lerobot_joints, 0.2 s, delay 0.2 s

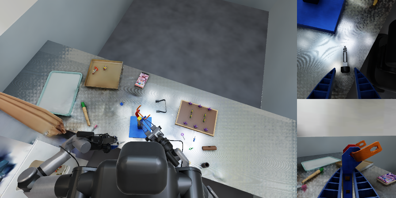R joints 12 -29 31 -118 11 -20 -66, 343 -16 211, 71 66 23, 68 -73 0, 18. L joints 4 71 -24 -124 80 45 142, 241 171 25, 15 -60 -79, -97 -24 0, 35. Camera 30 -36 1193, 43 -1 -90, 1 -100 2
{"right_j1.pos": 12.1, "right_j2.pos": -29.5, "right_j3.pos": 30.7, "right_j4.pos": -117.5, "right_j5.pos": 11.3, "right_j6.pos": -19.9, "right_j7.pos": -66.2, "right_grip.pos": 17, "left_j1.pos": 3.9, "left_j2.pos": 70.7, "left_j3.pos": -24.0, "left_j4.pos": -124.4, "left_j5.pos": 80.2, "left_j6.pos": 45.2, "left_j7.pos": 141.7, "left_grip.pos": 34}

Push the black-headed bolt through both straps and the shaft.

{"right_j1.pos": 12.1, "right_j2.pos": -29.5, "right_j3.pos": 30.7, "right_j4.pos": -117.5, "right_j5.pos": 11.3, "right_j6.pos": -19.9, "right_j7.pos": -66.2, "right_grip.pos": 0, "left_j1.pos": 1.4, "left_j2.pos": 70.6, "left_j3.pos": -27.6, "left_j4.pos": -123.6, "left_j5.pos": 78.8, "left_j6.pos": 43.9, "left_j7.pos": 140.3, "left_grip.pos": 33}
